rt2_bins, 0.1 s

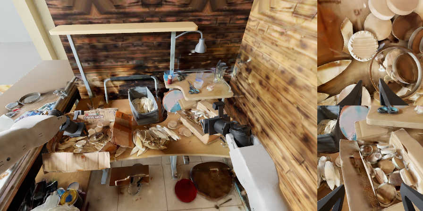R 687 -175 197, 85 23 -47, 26 -97 0, 71. L 717 471 63, 34 -24 -91, -14 -97 21, 21. Base. Camera 154 58 733, 77 1 -64, 0 -100 -1

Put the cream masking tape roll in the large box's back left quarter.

0 128 128 128 128 128 128 51 128 128 127 128 129 127 193 128 128 128
